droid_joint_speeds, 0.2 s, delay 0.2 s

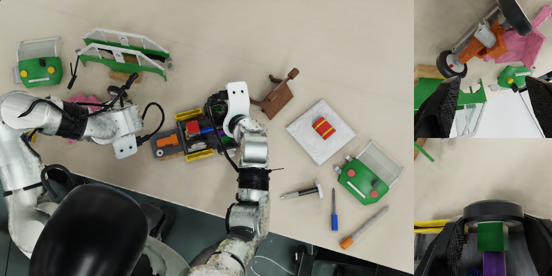R joints -57 -16 13 31 27 57 27, 397 -17 34, 45 63 -63, 57 -75 -34, 52. L joints -116 57 -123 -26 8 33 -79, 271 199 95, 20 54 -82, -72 65 26, 59. Camera 55 -128 928, 28 11 -95, 36 -93 0

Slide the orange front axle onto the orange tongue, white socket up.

[0.00, 0.00, 0.00, 0.00, 0.00, 0.00, 0.00, 0.87, -0.04, 0.02, -0.05, -0.24, -0.38, 0.88, 0.30, 0.27]
